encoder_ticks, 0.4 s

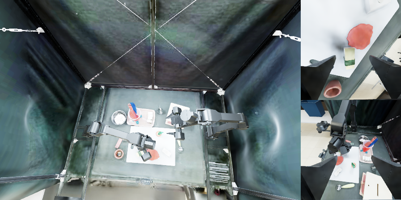R joints 1 72 84 -53 0 -1, -13 -116 343, -3 76 -64, 100 5 0, 86. L joints -12 120 99 -59 10 -43, -129 40 75, -20 -12 -97, -85 -47 23, 86. Camera -245 -32 1245, 40 2 -92, 2 -100 -2
2059,2868,3009,1449,2044,2041,86,1913,3417,3169,1377,2162,1561,86

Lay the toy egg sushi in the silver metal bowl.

2059,2868,3009,1449,2044,2041,86,1877,3448,3200,1326,2104,1514,76
